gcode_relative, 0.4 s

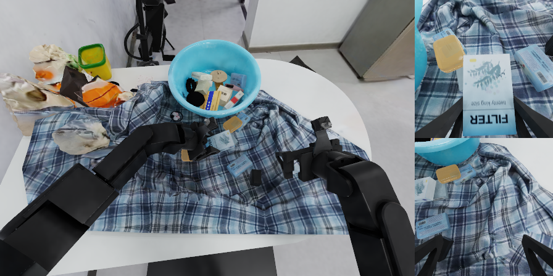R 433 -214 125, 68 19 -71, 27 -96 0, 99. L 501 0 38, 22 -74 -63, -97 -26 -3, 55. Base. Camera 219 24 568, 50 0 -87, 0 -100 0

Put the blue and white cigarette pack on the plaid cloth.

T2 G91 G1 X1.4 Y18.2 Z33.0 A-0.1 B-1.2 C0.3 S51.2
